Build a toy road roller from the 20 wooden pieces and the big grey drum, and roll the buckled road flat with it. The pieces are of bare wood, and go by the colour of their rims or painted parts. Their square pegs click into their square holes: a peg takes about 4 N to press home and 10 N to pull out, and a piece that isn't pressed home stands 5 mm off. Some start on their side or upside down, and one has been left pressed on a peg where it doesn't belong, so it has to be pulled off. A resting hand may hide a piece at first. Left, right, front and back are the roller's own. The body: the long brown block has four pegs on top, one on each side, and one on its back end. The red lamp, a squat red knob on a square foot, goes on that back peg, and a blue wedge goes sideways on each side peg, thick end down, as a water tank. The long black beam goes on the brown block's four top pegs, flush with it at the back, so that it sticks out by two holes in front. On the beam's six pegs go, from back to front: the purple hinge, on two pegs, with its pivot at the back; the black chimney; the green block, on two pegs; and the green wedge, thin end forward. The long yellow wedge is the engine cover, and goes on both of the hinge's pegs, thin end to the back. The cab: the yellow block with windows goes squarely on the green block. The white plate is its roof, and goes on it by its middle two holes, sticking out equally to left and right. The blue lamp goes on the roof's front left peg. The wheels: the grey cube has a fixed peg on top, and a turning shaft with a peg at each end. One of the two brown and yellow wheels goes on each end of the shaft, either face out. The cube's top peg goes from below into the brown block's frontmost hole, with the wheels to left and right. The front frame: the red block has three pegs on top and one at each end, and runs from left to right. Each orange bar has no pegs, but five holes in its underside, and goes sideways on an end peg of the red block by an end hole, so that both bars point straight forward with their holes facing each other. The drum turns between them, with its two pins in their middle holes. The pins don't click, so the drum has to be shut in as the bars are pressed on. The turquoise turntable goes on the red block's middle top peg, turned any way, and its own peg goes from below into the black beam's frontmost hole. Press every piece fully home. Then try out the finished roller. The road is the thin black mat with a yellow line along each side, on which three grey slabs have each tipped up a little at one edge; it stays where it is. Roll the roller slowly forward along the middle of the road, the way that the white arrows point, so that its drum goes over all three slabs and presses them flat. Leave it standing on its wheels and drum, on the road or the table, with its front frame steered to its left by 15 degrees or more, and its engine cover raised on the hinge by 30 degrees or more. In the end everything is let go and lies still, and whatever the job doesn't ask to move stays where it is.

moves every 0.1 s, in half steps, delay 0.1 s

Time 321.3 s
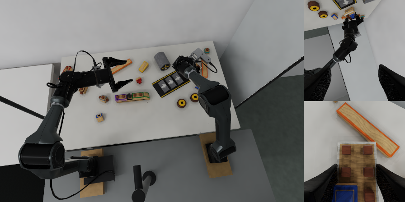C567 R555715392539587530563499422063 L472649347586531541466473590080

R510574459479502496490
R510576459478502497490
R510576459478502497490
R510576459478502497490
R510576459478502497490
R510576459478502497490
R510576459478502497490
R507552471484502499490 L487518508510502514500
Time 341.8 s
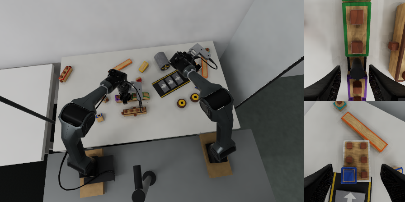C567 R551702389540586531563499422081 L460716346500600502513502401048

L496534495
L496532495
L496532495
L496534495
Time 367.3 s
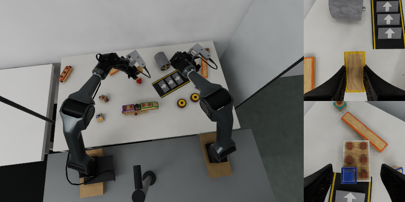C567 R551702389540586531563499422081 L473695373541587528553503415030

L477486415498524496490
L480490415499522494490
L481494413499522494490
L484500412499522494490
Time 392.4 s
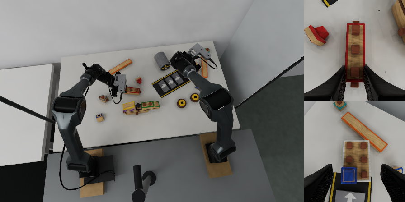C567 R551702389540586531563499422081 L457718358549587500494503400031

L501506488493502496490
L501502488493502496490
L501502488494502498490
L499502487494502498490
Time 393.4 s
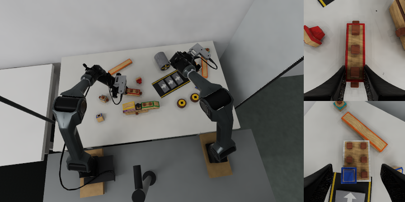C567 R551702389540586531563499422081 L457719356550587498493501400031

hold
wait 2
R509502523492488504500 L499498502500500500519
R519504544483474508500 L499498502500500500519
R524504559482464510500 L488470504500498500516
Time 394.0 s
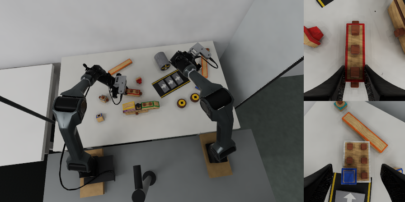C567 R553701392537588530566498425081 L458719356550586497493500400048

R524508561483462511500 L475444505
R507510543490472508500 L478448505
R502506540494474508491 L475436512506496502500
R499504542498474511491 L472428517511494502500
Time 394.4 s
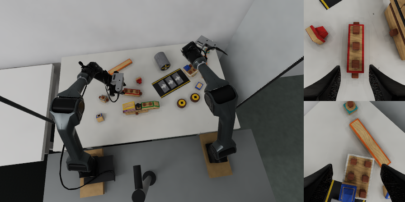C567 R558702398530591527577493436079 L455714357550586497495499400049

R500500543499474512495 L473428518511494502500
R504500548502474511488 L469424525515490503500
R506500552505472511488 L467422531518488502500
R504500553507474512494 L469428532518486502500
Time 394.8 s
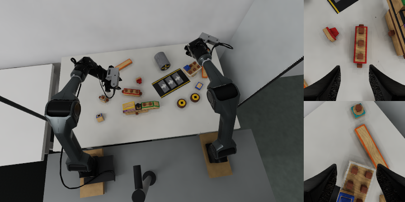C567 R561703403525593527585493447065 L450703360550587503498504400049

R509502559509470511490 L468424534519484503500
R514504567512466510490 L465422535519484503500
R514502567514468512495 L466424533521484502500
R523504570518468509500 L465420532522484503500
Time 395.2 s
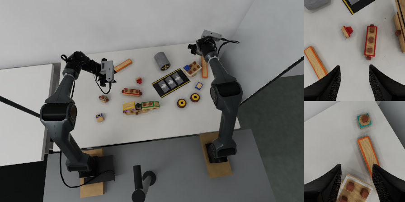C567 R566705410518594530592494461053 L445692365548587514506513401049

R529504572522468510500 L466420530522482503500
R531502573525468509500 L467420528522482503500
R528496566526474508500 L471428526521484502500
R521488559524480507500 L476440522518486502500
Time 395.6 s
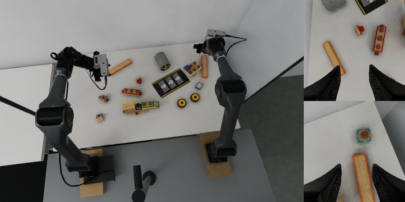C567 R575710417512593535597496477053 L440682368545586525514521403049

R512480554523486508500 L480450520516488501500
R506476549523490508500 L483456518516490501500
R501472546522492510500 L485460519513492502500
R497470544524494511500 L487464520513492502500
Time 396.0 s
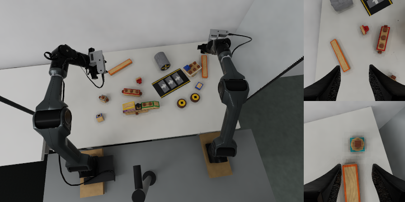C567 R581713421511592538599495485053 L437676369544585530517525405049

R496468543524496511500 L489466517513492502500
R494468542524496511500 L490470512512492501500
R495470540522496510500 L490468515512492501500
R495470540521496512500 L489470517512492501500
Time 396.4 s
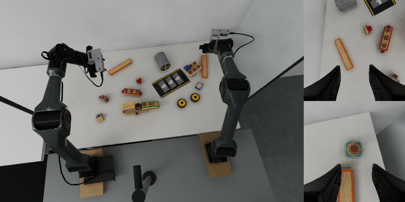C567 R584714423510591541599494490053 L436673370543584533520527406049

R492468538521498512500 L490474515512494501500
R486464536521502512500 L494478513512496501500
R484460535521502512500 L494480513511496502500
R482460534520504513500 L497482512511496502500
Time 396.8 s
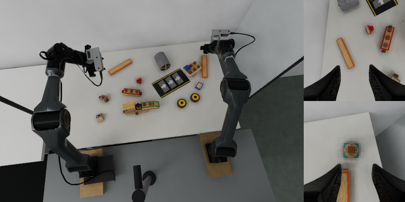C567 R585715423509591541599493492053 L435672370543584534521528406049

R481460533520504513500 L497482512509496501500
R481460533520504513500 L496482514509496501500
R483466529518502512500 L498486513509496501500
R488472521513502509500 L497488512507496500500
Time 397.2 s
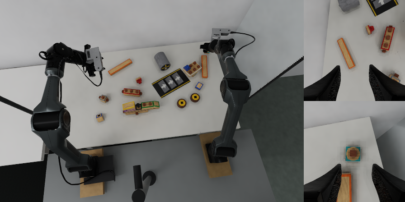C567 R584713425507589545600497491053 L435671370542583535521529407049

R494480513509502504500 L498492511507498500500
R498486506 L497496508
R501490503 L499498504
R500492500
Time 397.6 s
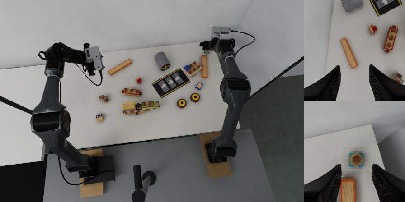C567 R583711427505587549599500490053 L435670372541583538522532408049

R500496500
hold
hold
hold
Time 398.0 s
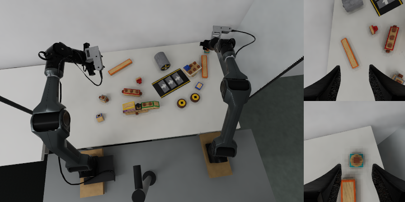C567 R583710427505587549599500490053 L435670372541582539521532408049

R500522507
R503538514
R502544516
R502550516
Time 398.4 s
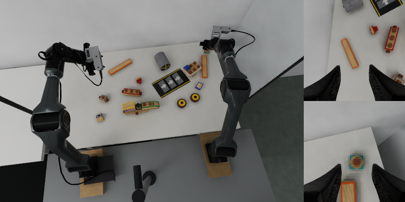C567 R583712429505586550599500490053 L435670372542582539521532408049

R503546514
R501536513
R501530513
R501524510
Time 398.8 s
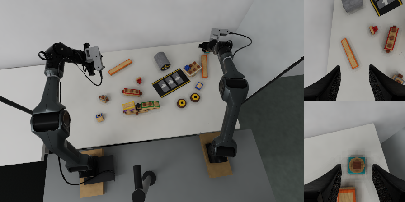C567 R583718430505587549599500490053 L435670372542582539521532408049

R501522510
R502524508
R501524510
R500520507
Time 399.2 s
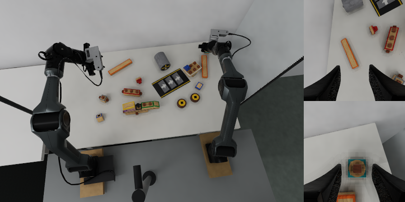C567 R583721431505587549599500490053 L435670372542582539521532408049

R499516504
R499512504
R499510504
R501510503
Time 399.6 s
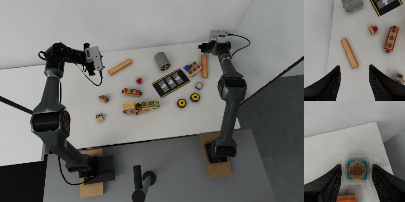C567 R583722432505587549599500489053 L435670372542582539521532408049

R499510502
R499508502
R500504500500500500460
R500500500500500500460
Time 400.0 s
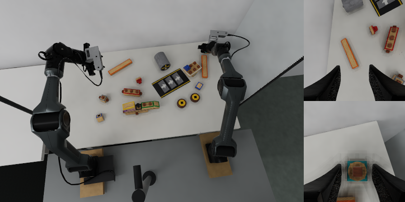C567 R583723432505587549599500489045 L435670372542582539521532408049

R500500500500498500462
R498500499500500500471
R498500499500500500471
R500500500500500500471
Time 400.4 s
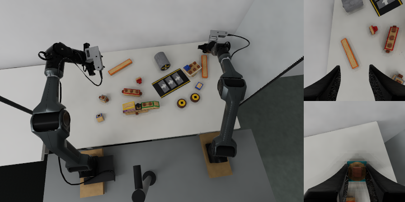C567 R583723432505587549599500489030 L435670372542582539521532408049

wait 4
R489468495497496501490
R479436491497494501490
R456430480496486499490
R434434473496480502490
R419446470496476502490
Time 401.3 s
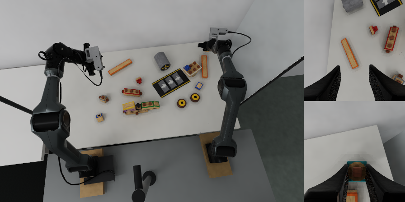C567 R581716431504587549600500493030 L435670372542582539521532408049

R438470474493482503490
R441482466491482503490
R435484460491480503490
R426478456491476503490
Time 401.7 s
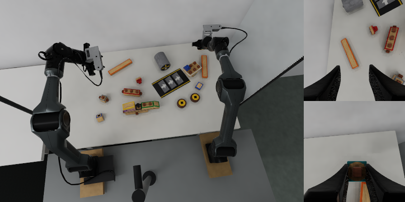C567 R569710428498588548600500505030 L435670372542582539521532408049

R442482464493482503490
R437484461492480504490
R432486455492478504490
R424484448489474505490
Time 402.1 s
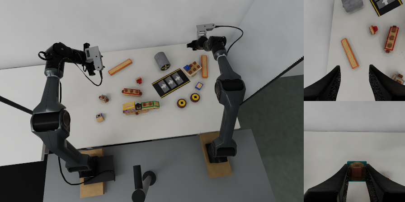C567 R560706424492588546599501516030 L435670372542582539521532408049

R444490458492480504490
R440490456492480504490
R433490449491478506490
R426488442489474505490
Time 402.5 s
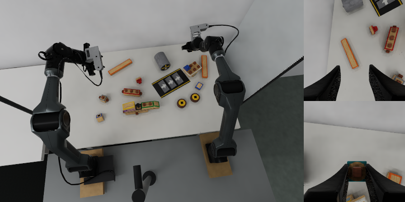C567 R550703419486589544596502528030 L435670372542582539521532408049

R443492453489480505490
R439494450491480506490
R434496444491476506490
R425496436488472507490
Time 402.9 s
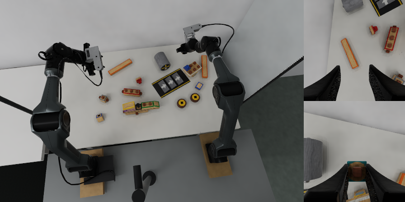C567 R541700413480589541592503539030 L435670372542582539521532408049

R442498450491478506490
R439500448490478508490
R431502440488476507490
R423502435487472508490
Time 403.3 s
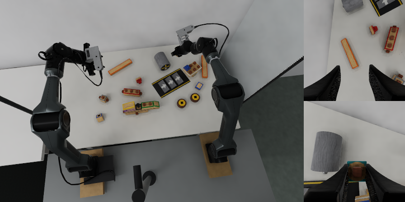C567 R532698407474588538586504550031 L435670372542582539521532408049

R440504446488478507490
R438506442490476508490
R434508437489474509490
R424508430489470509490
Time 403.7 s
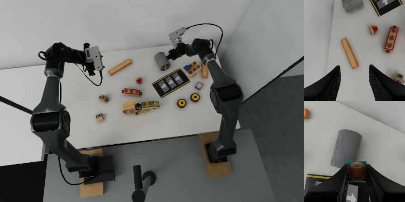C567 R521697400467588534578505563031 L435670372542582539521532408049

R416508428489468509490
R413510426488466511490
R415512425488466511490
R416516423488466511490
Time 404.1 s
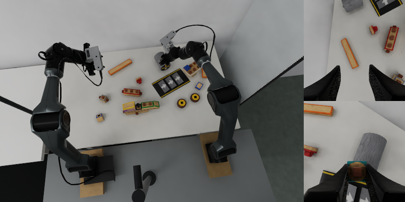C567 R510696393460587529567506574031 L435670372542582539521532408049

R418518422486466510490
R418518422486466510490
R418522422485468512490
R419528420485466512490
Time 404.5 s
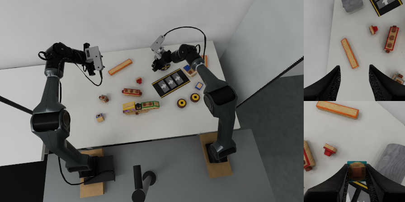C567 R498696385453585523553506584031 L435670372542582539522532408049

R439530433483474511490
R447532439482478510490
R450530441482480510490
R445530438482478510490
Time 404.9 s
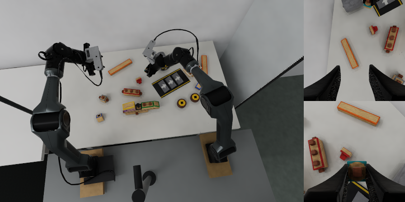C567 R488698378447583517540507591031 L435670372542582539522532408049

R443530434483476511490
R443530431483476511490
R444528429483478511490
R445526430483478511490
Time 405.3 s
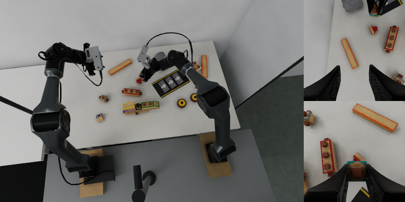C567 R481700372444582511530507595031 L435670372542582539522532408049

R445526430483478511490
R449526433483478511490
R455526437483480511490
R462524441482484510490
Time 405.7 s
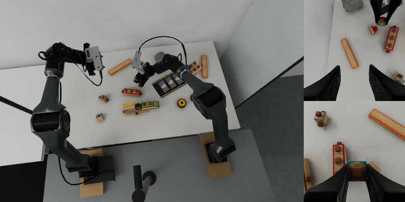C567 R473702365440580505517506598031 L435670372542582539522532408049

R474520452481490507490
R482524459481492507490
R485526461481494507490
R485528461481494507490
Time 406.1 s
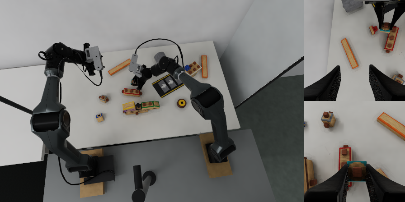C567 R471704362439579504514506599031 L435670372542582539522532408049

R485528461480492506490
R484528458480492506490
R486526460480494506490
R486522460480494506490
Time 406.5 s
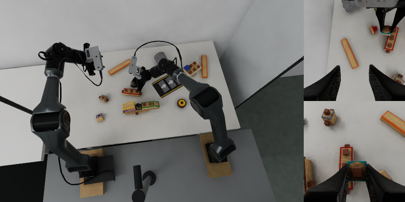C567 R469707361439579503511506599031 L435670372542582539522532408049

R488518463480494506490
R490516465480496506490
R492512466480496506490
R492510466480496506490
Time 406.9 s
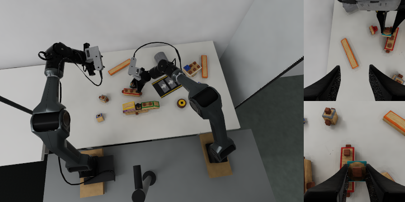C567 R469708361438579502511505599031 L435670372542582539522532408049

R493510467478496505490
R493510467478496505490
R495508468481496504490
R498504474486496503490
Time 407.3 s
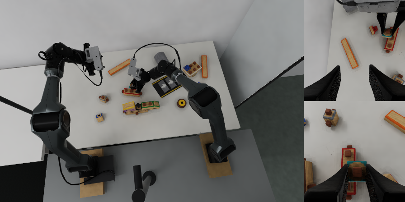C567 R468709360437578500511509599031 L435670372542582539522532408049

R499500483492498502490
R501500491
R502500494
hold
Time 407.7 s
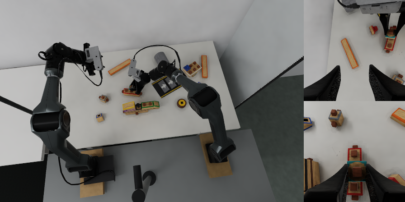C567 R468709357436577496510514599031 L435670372542582539522532408049

hold
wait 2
R500502500
R501504498499500502490
R501506498
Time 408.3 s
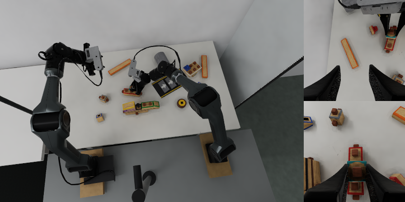C567 R468710357437577495510515598031 L435670372542582539522532408049

R500508500
R501508503
R501510506
R500512507
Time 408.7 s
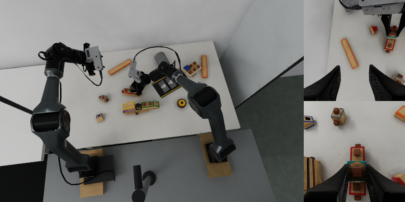C567 R468710356436577494509515598031 L435670372542582539522532408049

R500514507
R500514507
R500514507
R502512508
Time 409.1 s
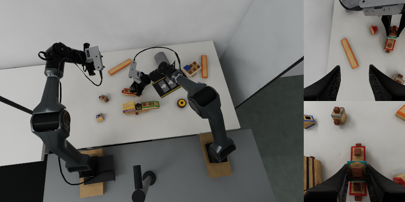C567 R468711355436576493508516598031 L435670372542582539522532408049

R502510508
R502508508
R501508510
R501508510
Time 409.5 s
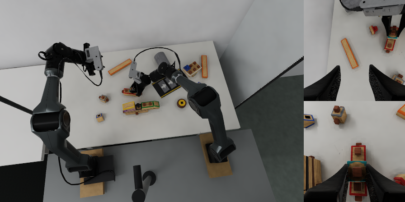C567 R468712355436576493509516598031 L435670372542582539522532408049

R500506507
R501502506
hold
hold
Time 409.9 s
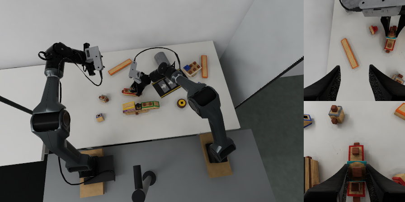C567 R468712356436577495510515598031 L435670372542582539522532408049

hold
R497502501
R496502499501500503490
R494502498
R492502497
R492502494
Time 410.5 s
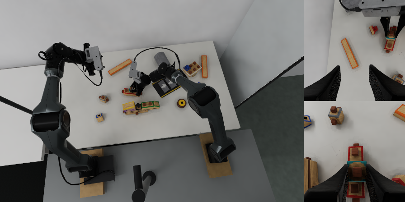C567 R467712357435576495510515598031 L435670372542582539522532408049

R491502492
R491502492
R491502489
R491504489502500497490
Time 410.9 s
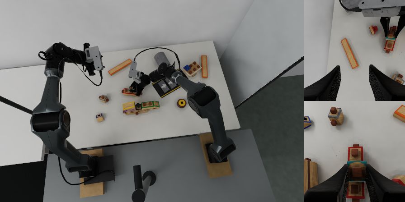C567 R467712357435576496510515598031 L435670372542582539522532408049

R491504489
R491506489507500490490
R493508488511498483490
R495508489515498481490
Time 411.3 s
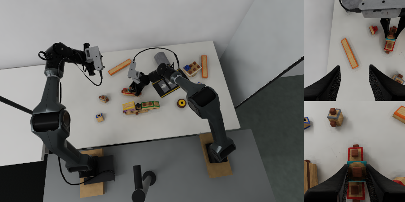C567 R466712357436577497511513598031 L435670372542582539522532408049

R495510489516496479490
R497510491516496479490
R498510492517498478490
R506528487509496479490
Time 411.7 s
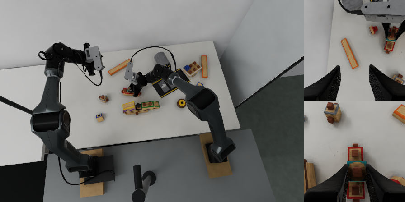C567 R466712356443582503512505599031 L435670372542582539522532408049

R513548484503494481490
R518562481498492482490
R523574477494492480490
R523576477494492480490
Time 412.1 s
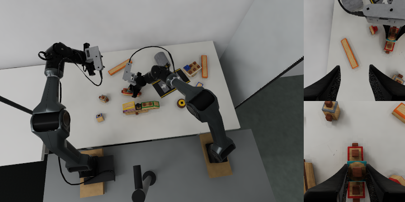C567 R465712356446584505513503599031 L435670372542582539522532408049

R527584474493490478490
R529592471491490477490
R530598469491490477490
R531602470490490475490
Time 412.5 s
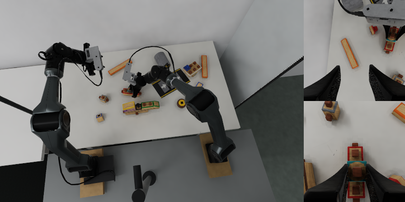C567 R465712356446584505513503599031 L435670372542582539522532408049

R533604469490490475490
R531604468492492480490
R529604471494494484490
R531604470495490478490
R533604472498488470490
R536602471492488466490
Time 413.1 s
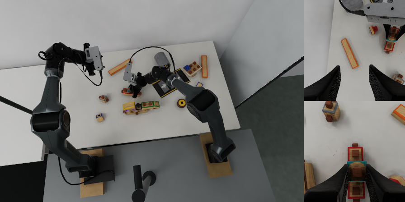C567 R465712356445583506513502599031 L435670372542582539522532408049

R537600469487488465490
R535600468481492471490
R534600467478496478490
R530598472486494486490
